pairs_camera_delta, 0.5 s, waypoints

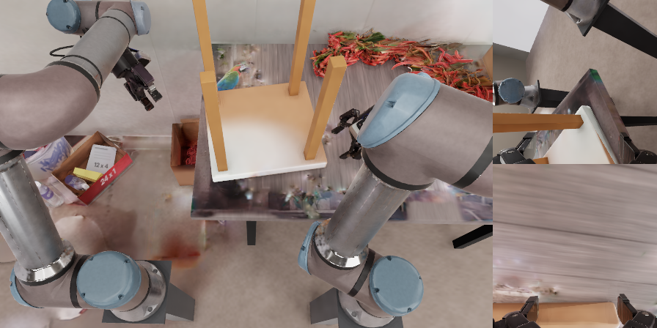R 286 -59 1091, -54 45 71, 14 88 -45, 88. L -255 -166 973, 59 78 20, -46 13 88, 88. Camera 984, -1 -45 -89

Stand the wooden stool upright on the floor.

R: position x=+0 y=+0 z=+0 | L: position x=-7 y=-4 z=+159 rotation rx=-10.8 ry=+17.7 rz=-27.8
